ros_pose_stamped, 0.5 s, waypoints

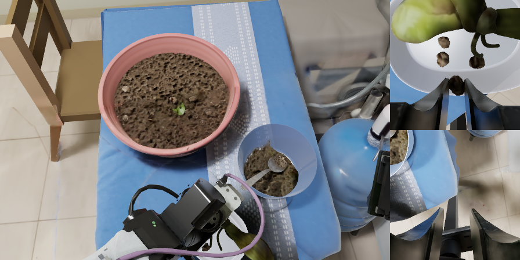R 194 -320 207, 47 -13 -87, -27 -96 0, 31. L 187 9 56, 25 -33 -91, -80 -60 0, 18. Camera 53 -2 824, 44 -2 -90, -8 -100 -2
right_pose: {position: {x: 0.1935, y: -0.3197, z: 0.2067}, orientation: {x: 0.959, y: -0.134, z: 0.248, w: 0.034}}
right_gripper: {position: 0.0309}
left_pose: {position: {x: 0.1871, y: 0.0088, z: 0.0556}, orientation: {x: 0.874, y: -0.436, z: 0.192, w: 0.095}}
left_gripper: {position: 0.0181}

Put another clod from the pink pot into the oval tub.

right_pose: {position: {x: 0.1935, y: -0.3197, z: 0.2067}, orientation: {x: 0.959, y: -0.134, z: 0.247, w: 0.034}}
right_gripper: {position: 0.0306}
left_pose: {position: {x: 0.1916, y: 0.0005, z: 0.0438}, orientation: {x: 0.877, y: -0.437, z: 0.176, w: 0.092}}
left_gripper: {position: 0.0108}
